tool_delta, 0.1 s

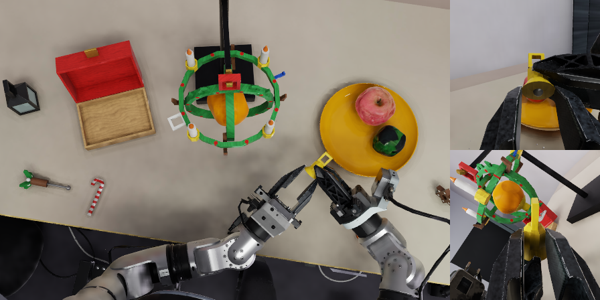R 157 694 136, -65 -21 73, 26 84 47, 16. L 138 704 127, 67 -23 70, 73 8 -68, 25. Camera 828, 0 97 24, 100 0 0

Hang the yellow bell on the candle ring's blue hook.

R500500501500500500484 L500500500500500500512
